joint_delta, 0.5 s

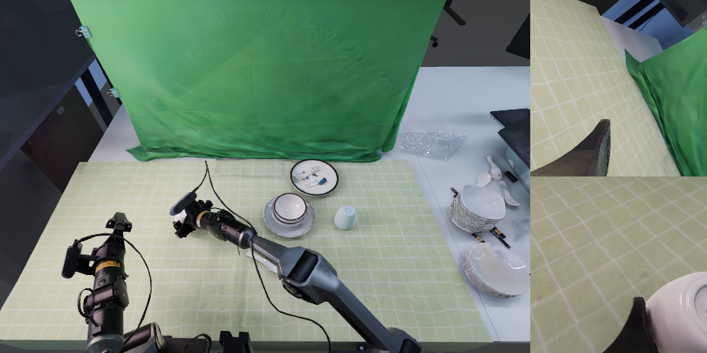R joints 56 148 -130 -4 15 0, 367 287 84, 43 69 -58, 85 -52 1, 67. L joints 25 36 -17 -2 4 -52, 229 409 217, 86 40 -33, 49 -41 77, 98. Camera -104 -9 875, 63 4 -77, 6 -100 -1

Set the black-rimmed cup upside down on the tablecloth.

R498531528510441491466 L500506502498503499501
